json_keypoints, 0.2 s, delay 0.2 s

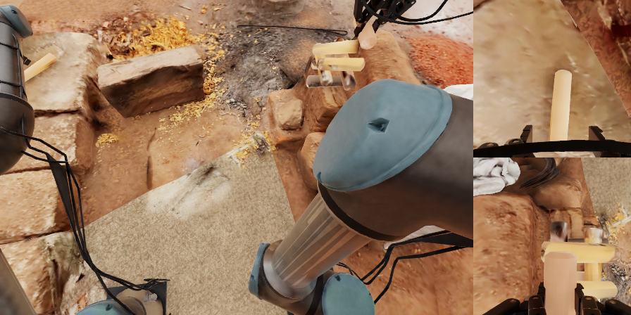R 611 -409 486, 6 0 -100, 7 100 0, 34. L 852 684 249, 40 2 -91, 54 80 26, 67. Camera 83 2 841, 45 -9 -89, -10 -99 5
{"right": {"points": [603.7, -408.5, 606.0, 609.5, -435.4, 486.2, 613.2, -381.6, 486.4]}, "left": {"points": [803.0, 681.3, 359.0, 875.0, 719.1, 260.6, 828.1, 649.2, 238.0]}}

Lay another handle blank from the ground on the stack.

{"right": {"points": [593.7, -399.6, 573.6, 607.9, -418.6, 455.5, 609.6, -397.8, 454.2]}, "left": {"points": [823.7, 693.4, 308.0, 900.5, 725.3, 211.1, 850.3, 657.4, 188.4]}}
